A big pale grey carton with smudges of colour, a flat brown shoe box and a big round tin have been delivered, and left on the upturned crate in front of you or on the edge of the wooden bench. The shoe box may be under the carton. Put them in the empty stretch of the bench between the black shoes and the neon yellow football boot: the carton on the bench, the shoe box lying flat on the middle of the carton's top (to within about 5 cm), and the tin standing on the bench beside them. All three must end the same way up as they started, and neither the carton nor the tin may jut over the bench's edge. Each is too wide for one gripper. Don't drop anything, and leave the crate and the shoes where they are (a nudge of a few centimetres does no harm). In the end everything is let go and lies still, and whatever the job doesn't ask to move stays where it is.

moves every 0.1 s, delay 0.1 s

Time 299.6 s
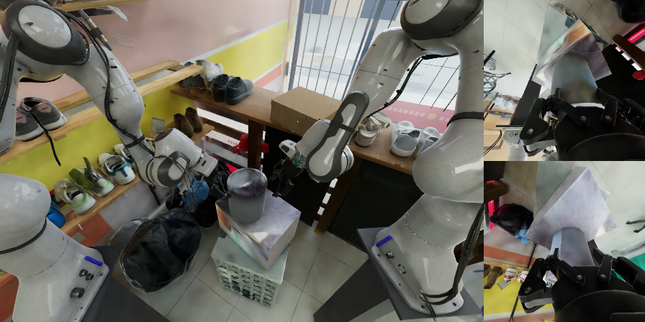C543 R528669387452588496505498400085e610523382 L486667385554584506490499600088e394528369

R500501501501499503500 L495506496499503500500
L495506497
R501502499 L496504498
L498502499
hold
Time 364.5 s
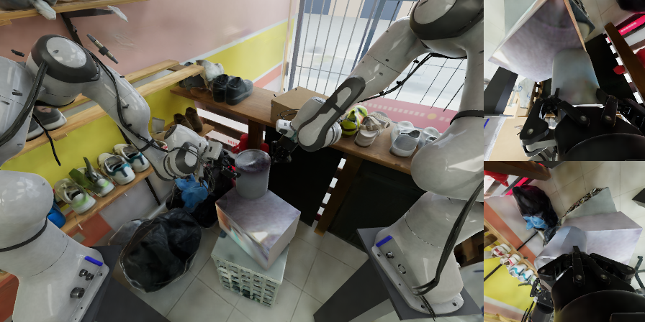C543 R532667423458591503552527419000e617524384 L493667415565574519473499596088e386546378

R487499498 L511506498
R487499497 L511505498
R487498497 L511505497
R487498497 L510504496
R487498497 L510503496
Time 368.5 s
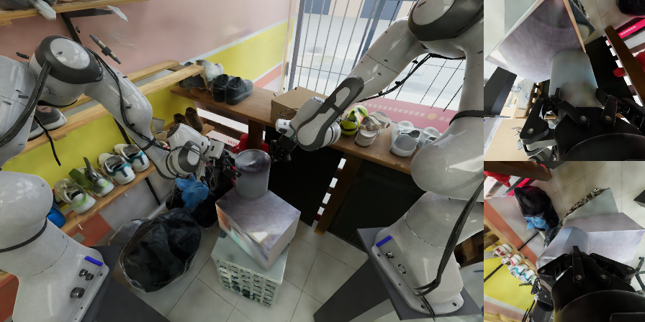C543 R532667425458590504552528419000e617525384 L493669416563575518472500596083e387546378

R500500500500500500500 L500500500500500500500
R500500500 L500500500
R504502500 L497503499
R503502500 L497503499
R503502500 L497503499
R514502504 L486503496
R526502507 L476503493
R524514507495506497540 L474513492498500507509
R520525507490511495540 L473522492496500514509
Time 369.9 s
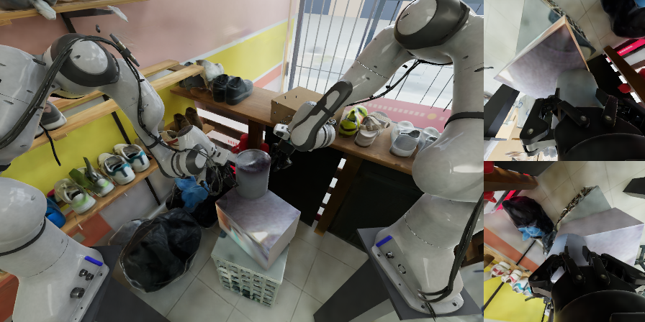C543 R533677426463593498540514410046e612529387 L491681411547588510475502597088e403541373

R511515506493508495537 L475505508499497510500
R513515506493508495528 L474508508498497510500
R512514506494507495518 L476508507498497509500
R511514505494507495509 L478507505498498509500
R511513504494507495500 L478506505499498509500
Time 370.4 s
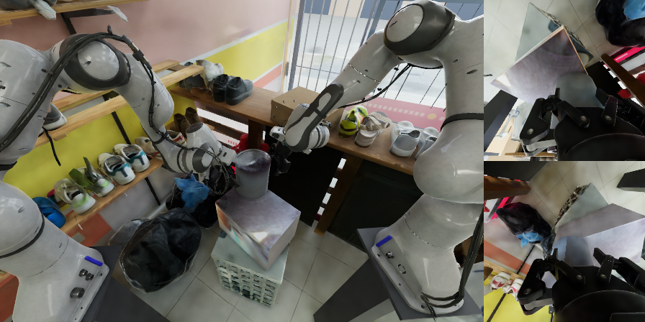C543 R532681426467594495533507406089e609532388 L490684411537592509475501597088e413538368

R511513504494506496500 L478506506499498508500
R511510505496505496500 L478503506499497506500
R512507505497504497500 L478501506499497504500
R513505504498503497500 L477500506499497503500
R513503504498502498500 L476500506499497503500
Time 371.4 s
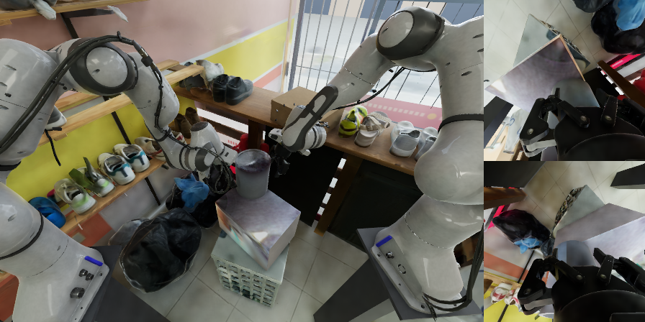C543 R534685427470595492528501404088e606535389 L486686413530595509473500596088e418537364

R503498500 L495498498
R501498499 L498499499
R500498499
R499498498 L503500499
R499498498 L503500500
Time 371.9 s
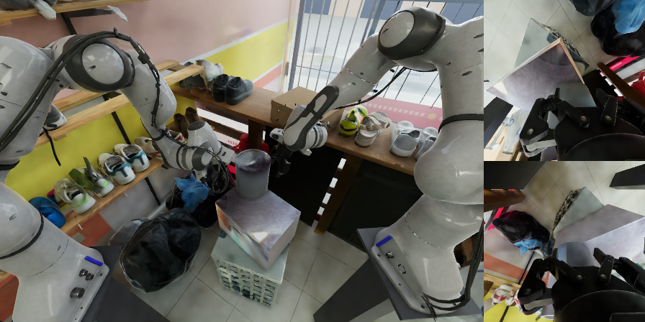C543 R535686428470595492527500404088e607535389 L484685413529595508472500596088e417535364

R499498498 L503501500
R499498498 L501501501
R500498499 L501501502
L500502502
R502499499 L500502501
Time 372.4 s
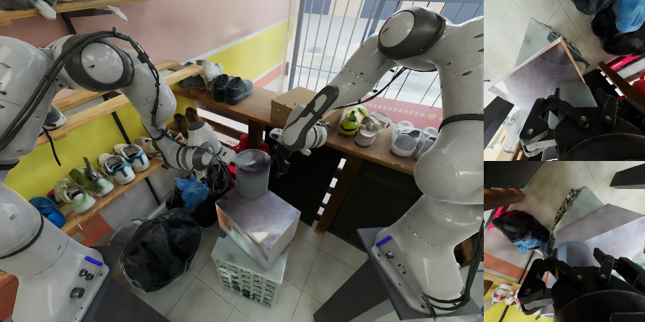C543 R535685427470595491527500404088e607535389 L484685413530595508473500596088e417535365

R502499499 L501502501
L501502501
L501502501
L501502501
L501502501
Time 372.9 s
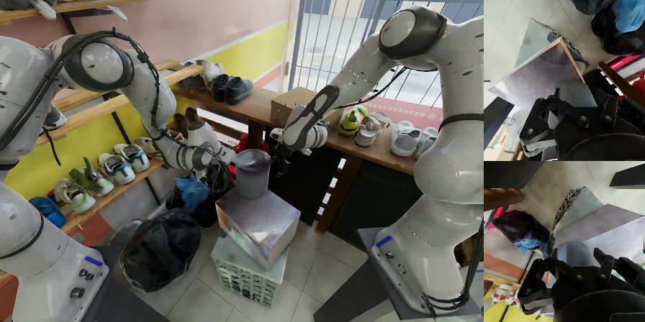C543 R535685427470595491527500404088e607534389 L484685413530595508473500596088e417535365

L501502501
L501502501
hold
hold
hold
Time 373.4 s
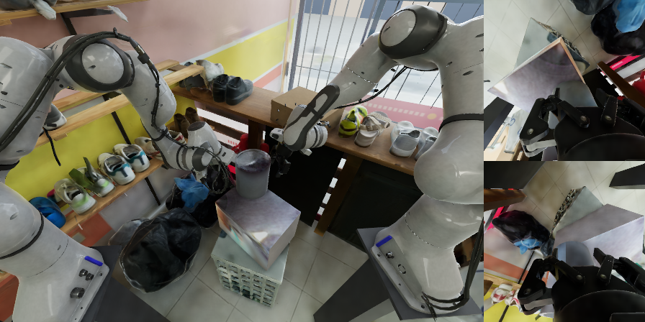C543 R535685427470595491527500404088e607534389 L484685413530595508473500596088e417536365

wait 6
R494501499 L506500501
R489501497 L511499503
R485501496 L514500504
R487501497 L512501502
R487502498 L511501501
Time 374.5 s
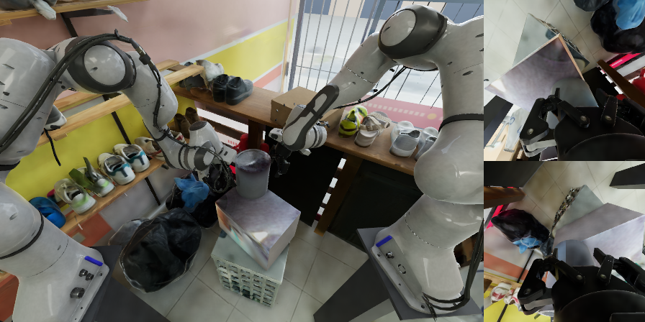C543 R533684426470595491528500404088e607534389 L487685414531595509473499596088e417537365

R487502499 L509502500
R487502500 L509501501498499502500
R486502501 L508501501498498502500
R486502502 L507501502499498503500
R486502502 L507502502499498503500
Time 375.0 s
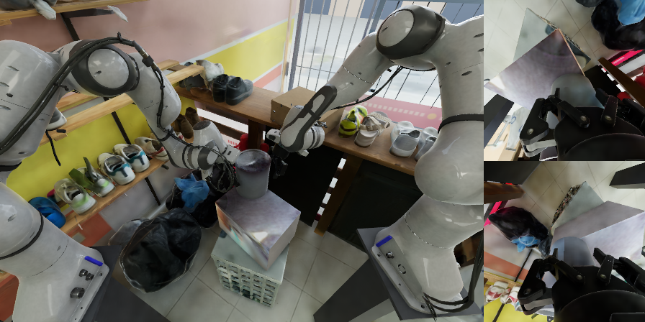C543 R531684424470595490530500405088e605534389 L491685415532594509475499597088e419538365

R489503503500503499500 L505502500499497502500
R491503504500503499500 L503501499498497502500
R493503504500503499500 L501501499498497502500
R494504505500503499500 L501501499498497502500
R495504505500503499500 L501501499498497502500
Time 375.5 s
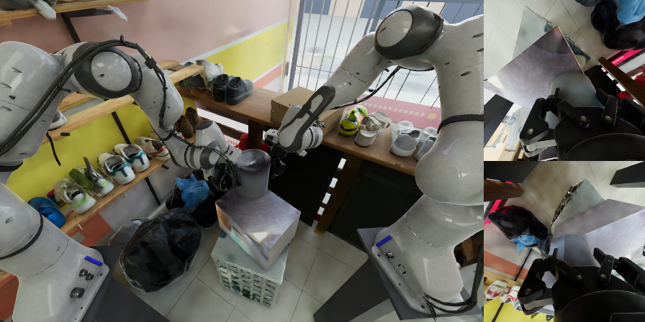C543 R529684424470595491530500405088e604534388 L492685416531595509475499597088e420539364

R496504504 L501501498498497502500
R497504503
R498504501
R500503501
R501503500 L500497500
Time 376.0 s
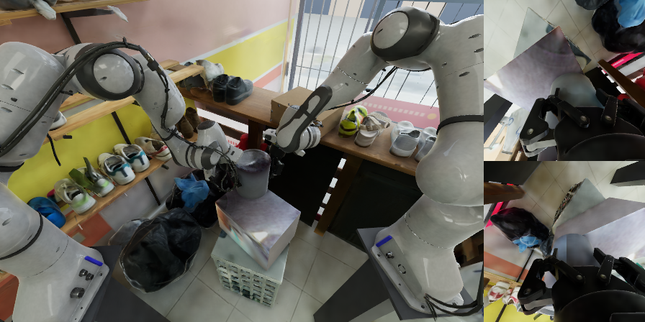C543 R527684425470595492528500404088e602534388 L492686415529595508473500596088e422539363

L500497501
L500497501
L500497501
L500497501
L500497501
R507488499499502501500 L492487498500498499500
R514478497499504501500 L484476495499496498500
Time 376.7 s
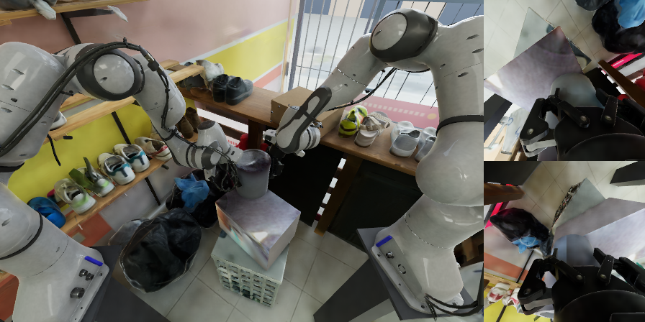C543 R528685425471595491527500404088e602535388 L492686415529595508472500596088e422539363

R518471496497510502500 L480470493496490496500
R520467493495515502500 L477469491493485494500
R519468491493519502500 L476473489491482493500
R517470490492521502500 L476479487490480493500
R515474489492521502460 L479483486490479493460
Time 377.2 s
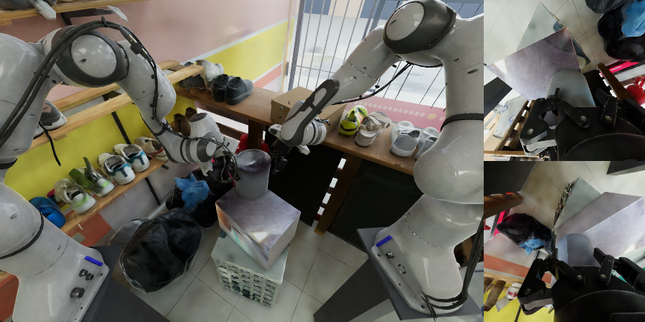C543 R532679427466594492512495401088e608531387 L488677416534594507457508590088e415532363

R513476490492521502460 L482486487490479493460
R512479491493522502460 L485487488491479493460
R510480492493522502460 L486488490491479493460
R509482493493522502460 L488489491491478493460
R508483494493522502460 L489490492491478493460
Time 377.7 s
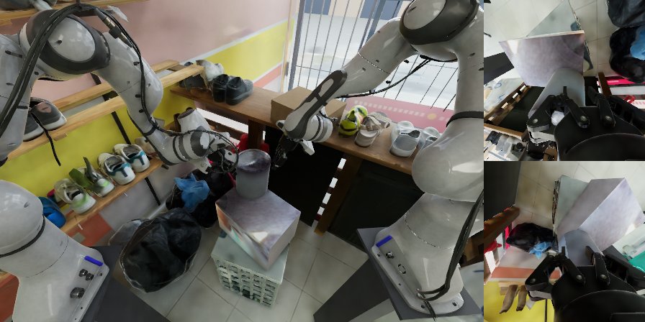C543 R535673426461592492485485402050e614527385 L485672414540591505436525573052e406528365

R507485496494522502460 L490491493491478493460
R506486496494523502466 L491492494491478493462
R505487497494523502476 L492494495492478493472
R505488497494523502486 L493497496492478493481
R505488497494522501500 L495499497491478493491
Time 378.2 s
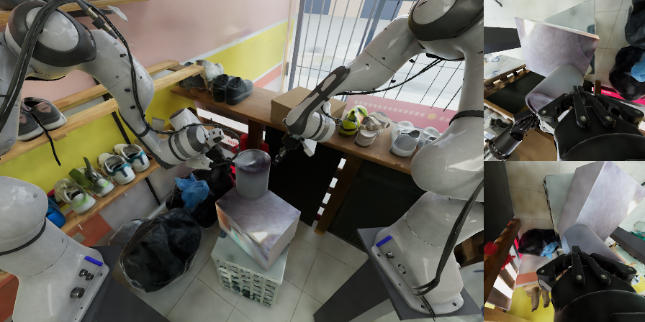C543 R535670426456590495459475412002e617525384 L483668413547588506421539548004e399527367

R505489497493522501500 L497501498491477493500
R504490498493522502500 L498502499491477493500
R504491498494523502500 L499502499491477492500
R503492499494523502500 L500503499491477492500
R502495498493523502500 L500503500491477492500
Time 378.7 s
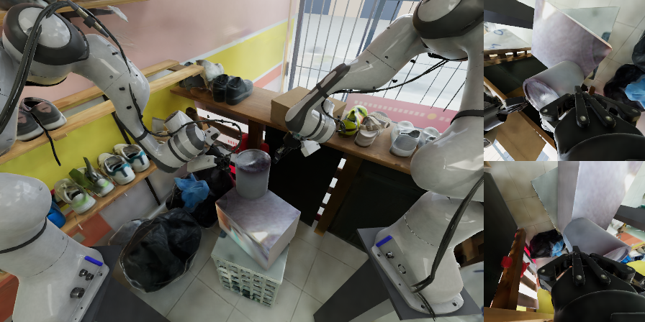C543 R535668427453588499438466430000e618525384 L483667412552585509415550519000e392531371

R501496498493522502500 L501504501492477492500
R500498499493522503500 L501504502492477492500
R500499500493523503500 L502504502491477492500
R500500500493523503500 L503504503491477492500
R501500499495517502500 L502503504494483494500
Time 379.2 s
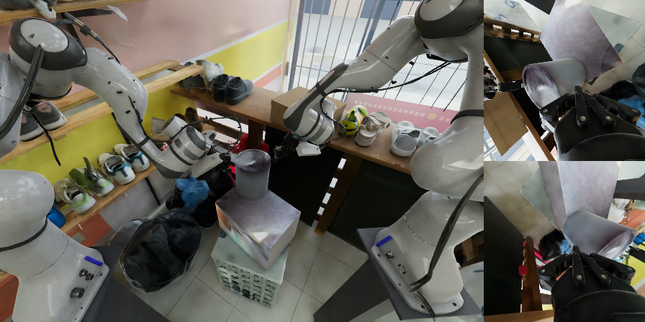C543 R535668428451587504422458453000e619526385 L484668412556582514419557488000e385539376

R501499498498510501500 L501501505497489496500
R501498498499505501500 L500500505500494497500
R501497498 L499499505501496498500
R502497498 L499498505501497499500e494505502
R501497498 L499498505e496503501
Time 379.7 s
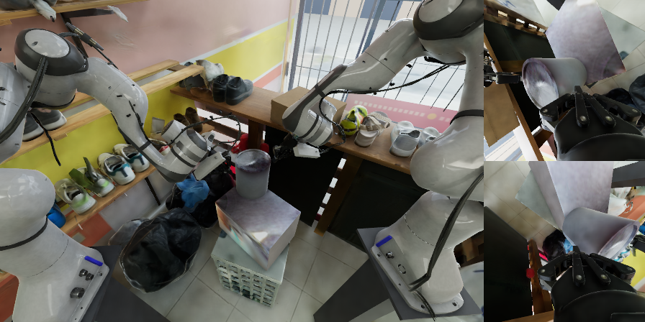C543 R535668429450587506418456463000e619527385 L485669412557581515423559477000e382545378

R502498497 L499498505
R502499497 L499498503
R501500497
hold
hold
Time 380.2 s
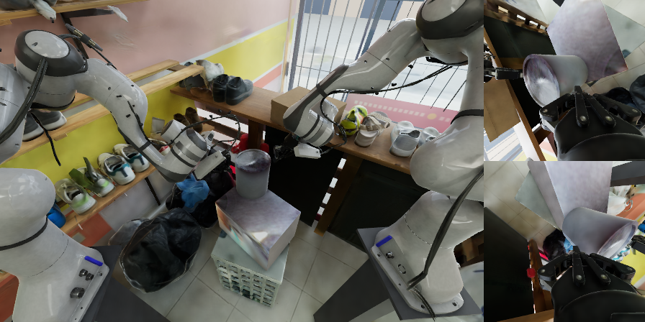C543 R535668428450586507418456464000e620527385 L485668413557580517424560476000e381545378

L500500498
L500500498
L499499498
hold
hold
hold
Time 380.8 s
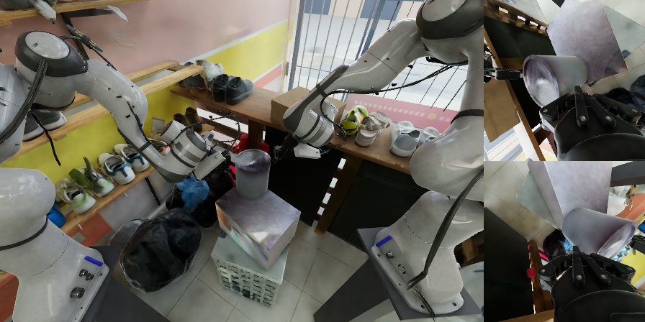C543 R535668428450586507418456464000e620527385 L485669413558580517424560476000e381546379

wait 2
R495500498 L505499501
R490500496 L510499502
R487500494 L514499502
R489500495 L513500503
R489501495 L514501504
R490501496 L513501505
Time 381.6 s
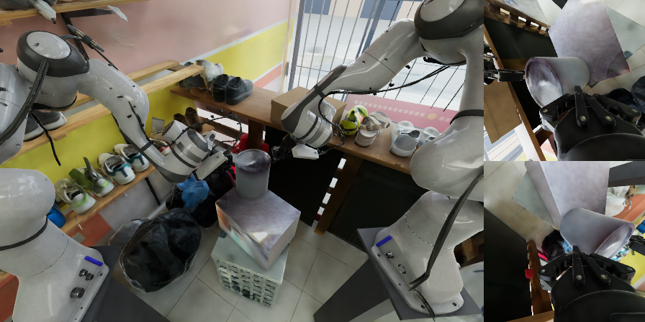C543 R532667427450586507418455464000e619527385 L487668412558580517424561476000e382546379

R490501496 L512502506
R491501497 L511503506
R491501497 L510504505
R490501496 L513503506
R490501496 L513502506
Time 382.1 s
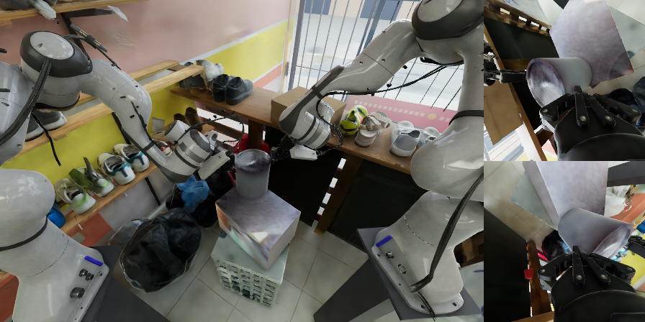C543 R531668426450586508418456464000e617527386 L489668413558580517424561477000e384546378

R490500496 L513502505
R490500496 L513501505
R490500496 L513501505
R490500496 L513501505
R490500496 L513501505
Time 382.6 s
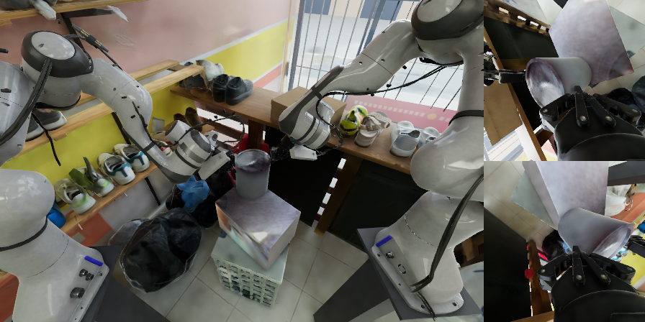C543 R531668426450586508418456464000e617527386 L489668413557580518424560476000e385546378

R490500496 L513500505
R490500496 L513498504
R490500495 L513498504
R490500495 L513497504
R490499495 L513497504
